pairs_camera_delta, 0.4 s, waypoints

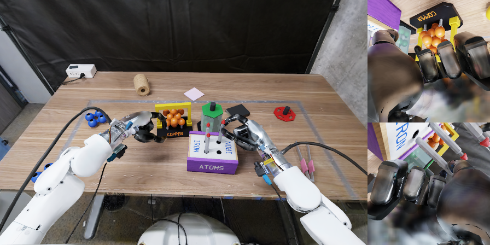R 130 15 638, -92 -14 37, -36 67 -65, 8, tips -17 -151 236, -17 -170 237, -3 -138 146, 20 -138 142, 36 -148 131. L -70 32 677, 65 39 65, -8 -82 57, 38, tips -32 143 230, -32 190 231, -6 148 137, 11 154 131, 27 162 117. Camera 631, -1 -68 -73

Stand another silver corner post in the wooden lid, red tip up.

R: position x=-1 y=+6 z=+2 rotation rx=-1.1 ry=+1.1 rz=+1.1 grip=-8 thumb thumb_x=+0 thumb_y=+0 thumb_z=+0 index index_x=+0 index_y=+0 index_z=+0 middle middle_x=+0 middle_y=+0 middle_z=+0 | L: grip=+2 thumb thumb_x=+0 thumb_y=+0 thumb_z=+0 index index_x=+0 index_y=+0 index_z=+0 middle middle_x=+0 middle_y=+0 middle_z=+0 ring ring_x=+0 ring_y=+0 ring_z=+0
